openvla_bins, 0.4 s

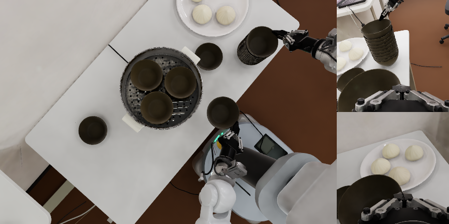R 396 -301 1035, -59 -50 64, 76 -60 24, 4. L 244 40 987, 36 -69 63, 78 59 20, 2. Camera 1201, 0 -6 -100

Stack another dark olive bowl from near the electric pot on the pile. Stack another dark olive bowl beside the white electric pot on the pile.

131 130 126 128 128 127 78 167 58 113 128 129 156 0
